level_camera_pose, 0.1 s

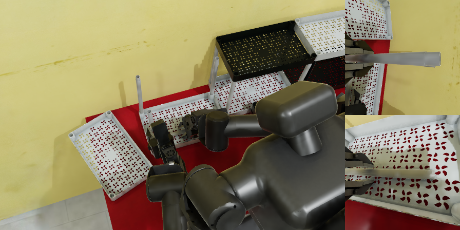R 47 1347 732, -33 92 22, 31 33 -89, 26. L -66 1207 657, -35 46 81, 91 -5 42, 17. Camera 1375, 0 86 51, 100 0 0
R512837433467592522531533411026 L483802414465546581591495542017

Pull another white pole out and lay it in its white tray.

R512828433474592529541538417028 L483803418466553578586483549000
